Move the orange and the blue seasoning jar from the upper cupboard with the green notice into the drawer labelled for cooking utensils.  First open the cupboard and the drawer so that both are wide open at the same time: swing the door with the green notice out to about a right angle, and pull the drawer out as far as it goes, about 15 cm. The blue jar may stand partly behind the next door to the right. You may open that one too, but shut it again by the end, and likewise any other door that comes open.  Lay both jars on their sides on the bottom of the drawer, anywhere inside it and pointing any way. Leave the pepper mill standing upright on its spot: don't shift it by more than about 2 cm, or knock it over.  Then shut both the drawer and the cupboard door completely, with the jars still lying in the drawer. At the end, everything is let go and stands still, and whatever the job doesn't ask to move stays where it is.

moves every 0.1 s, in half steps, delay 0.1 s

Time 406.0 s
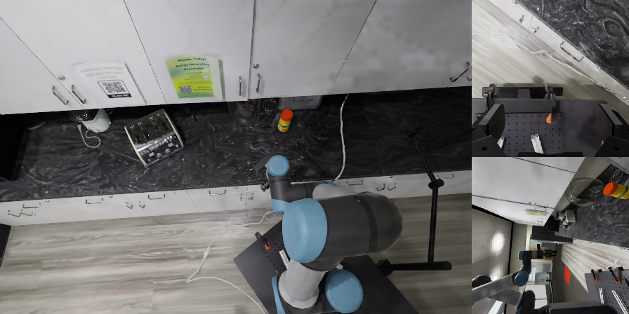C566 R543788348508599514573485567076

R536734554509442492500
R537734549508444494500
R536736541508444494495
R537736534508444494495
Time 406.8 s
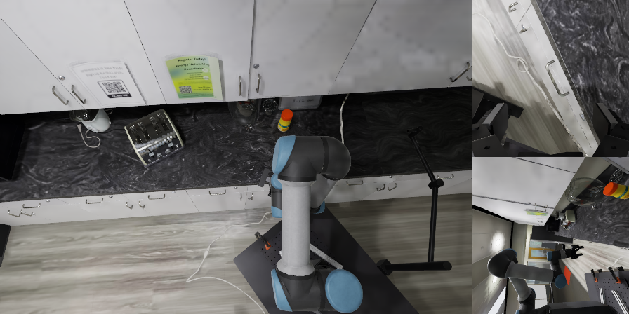C566 R552843361504597524534476591071

R537740497508448494500
R536740491508450494500
R536726486505454494500
R534714482505456494500
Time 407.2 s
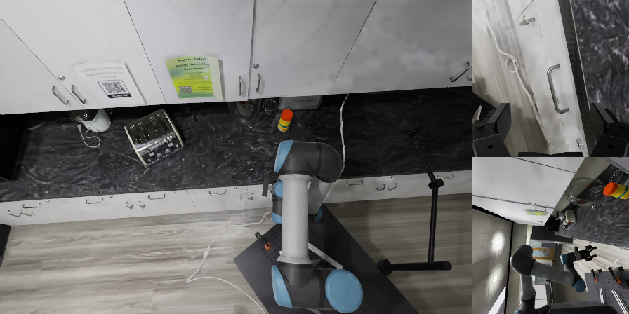C566 R557871362501596528513472595066

R527676481504464495500
R521642481503472497500
R513596485503480497500
R508560488501488498500
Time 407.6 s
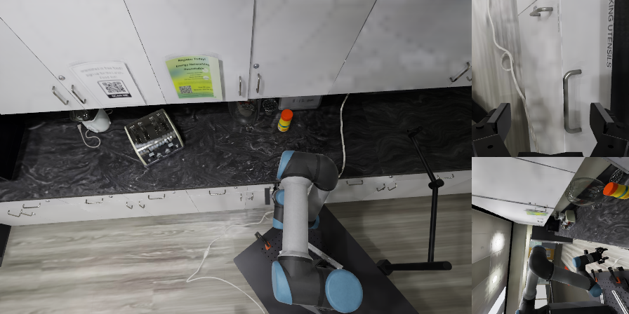C566 R560894361499595530497470595066

R505532491500494500500
R501516493
R501508493
R500506494
